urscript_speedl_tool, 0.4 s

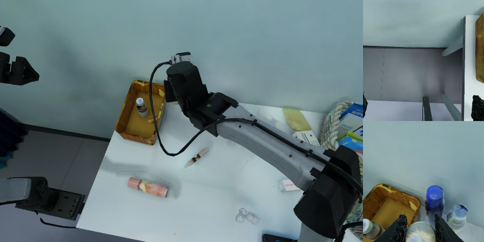R -17 464 420, -25 44 86, 97 7 24, 27. L -439 387 366, 8 87 48, 99 -1 -16, 94. Camera 710, 0 87 50, 100 0 0

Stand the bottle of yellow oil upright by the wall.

speedl(in_tool([-0.011, 0.112, 0.020, -0.16, -0.03, 0.00]), a=5) # right
rq_move(255) # right
speedl(in_tool([0.000, 0.000, 0.000, 0.00, 0.00, 0.00]), a=5) # left
rq_move(0) # left
